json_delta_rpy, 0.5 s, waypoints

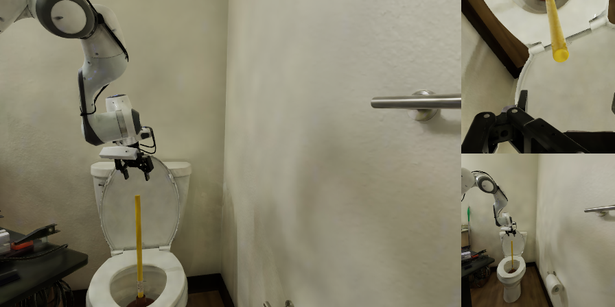R 622 -54 796, 34 4 -94, -18 98 -2, 88. Camera -291 -839 1071, 91 38 -14, 39 -92 3

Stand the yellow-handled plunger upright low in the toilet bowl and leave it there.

{"arm": {"position": {"x": -8.7, "y": -0.8, "z": 4.6}, "rotation": {"roll": -0.6, "pitch": 1.0, "yaw": -0.4}}}
